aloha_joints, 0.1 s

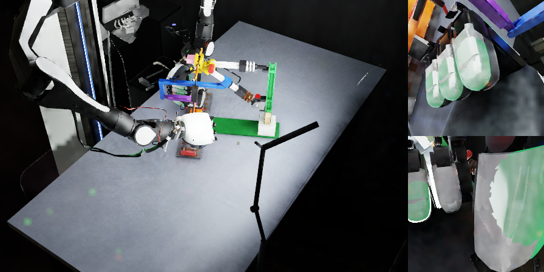R joints -38 -74 76 -33 31 -5, 389 -22 51, -51 74 -44, -82 -57 0, 48, tips 32 109 74, 34 36 80, 22 75 8, 38 73 -4, 53 71 -16. L joints 69 -70 62 41 -60 143, 331 87 39, 73 -26 -64, -34 -94 0, 0, tips 28 -85 74, 26 -59 76, 19 -74 16, 36 -73 4, 52 -73 -7. Camera 999 -866 1044, -40 59 -70, 83 56 0
[1.203, -1.226, 1.073, 0.717, -1.054, 2.494, 0.00, 0.028, -0.085, 0.074, 0.026, -0.059, 0.076, 0.019, -0.074, 0.016, 0.036, -0.073, 0.004, 0.052, -0.073, -0.007, -0.669, -1.285, 1.333, -0.580, 0.536, -0.083, 0.51, 0.032, 0.109, 0.074, 0.034, 0.036, 0.080, 0.022, 0.075, 0.008, 0.038, 0.073, -0.004, 0.053, 0.071, -0.016]

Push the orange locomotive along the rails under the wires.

[1.179, -1.237, 1.074, 0.726, -1.030, 2.475, 0.00, 0.028, -0.085, 0.074, 0.026, -0.059, 0.076, 0.019, -0.074, 0.016, 0.036, -0.073, 0.004, 0.052, -0.073, -0.007, -0.669, -1.285, 1.333, -0.580, 0.536, -0.083, 0.57, 0.032, 0.108, 0.074, 0.034, 0.037, 0.080, 0.022, 0.075, 0.008, 0.038, 0.073, -0.004, 0.053, 0.071, -0.016]
